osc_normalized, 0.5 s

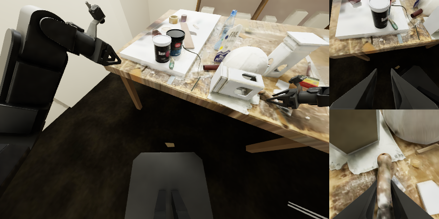R 515 -552 16, 50 40 -77, 63 -78 1, 29. L 568 216 207, 53 -38 -76, -58 -81 1, 32. Base. Camera 216 26 418, 51 0 -86, -1 -100 0

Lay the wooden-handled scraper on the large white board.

[-0.114, -0.037, 0.356, 0.045, -0.002, -0.056, 0.62, 0.000, 0.000, 0.000, 0.000, 0.000, 0.000, 0.35, 0.000, 0.000, 0.000]
